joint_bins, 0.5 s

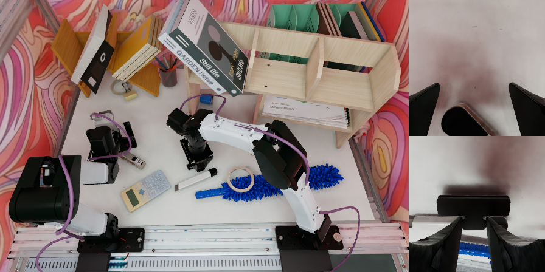R joints 53 126 100 -57 2 29, 247 32 32, 9 6 -99, 39 -92 -2, 33. L joints 2 89 19 44 -9 -6, 358 339 48, 89 18 -43, 21 -98 2, 93. Camera -112 14 849, 50 0 -86, -1 -100 -1

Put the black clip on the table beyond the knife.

128 128 127 129 128 128 0 128 128 128 128 128 128 255
